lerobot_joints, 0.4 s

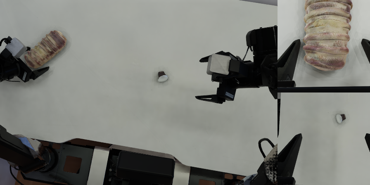R joints 19 109 -117 78 43 -65, 283 -117 213, 0 70 -71, 100 0 1, 96. L joints 34 102 -44 8 -45 58, 313 399 24, 60 -43 -67, -57 -82 2, 96. Camera 74 14 914, 20 3 -98, 17 -99 0
{"right_j1.pos": 18.6, "right_j2.pos": 109.4, "right_j3.pos": -116.7, "right_j4.pos": 78.1, "right_j5.pos": 42.6, "right_j6.pos": -65.2, "right_grip.pos": 99, "left_j1.pos": 33.6, "left_j2.pos": 101.5, "left_j3.pos": -43.6, "left_j4.pos": 7.6, "left_j5.pos": -45.0, "left_j6.pos": 57.8, "left_grip.pos": 98}

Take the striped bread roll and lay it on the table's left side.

{"right_j1.pos": 18.6, "right_j2.pos": 109.4, "right_j3.pos": -116.7, "right_j4.pos": 78.1, "right_j5.pos": 42.6, "right_j6.pos": -65.2, "right_grip.pos": 100, "left_j1.pos": 41.1, "left_j2.pos": 95.5, "left_j3.pos": -56.8, "left_j4.pos": 32.3, "left_j5.pos": -47.8, "left_j6.pos": 67.1, "left_grip.pos": 100}
